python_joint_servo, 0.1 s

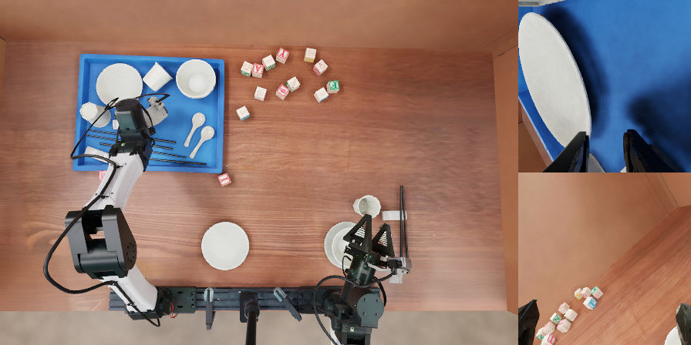R joints -4 0 1 1 15 39, 234 -309 201, 94 -33 1, -25 -73 -63, 91. L joints 5 130 82 -1 -20 72, 546 353 31, 60 38 -70, -60 -36 -71, 22. Camera 296 -4 940, 8 -3 -100, 2 -100 3
right.servo_j([-0.071, 0.008, 0.016, 0.014, 0.265, 0.687])
right.gripper.move(0.091)
left.servo_j([0.085, 2.264, 1.431, -0.013, -0.341, 1.254])
left.gripper.move(0.022)

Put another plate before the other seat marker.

left.servo_j([0.096, 2.306, 1.488, -0.012, -0.332, 1.265])
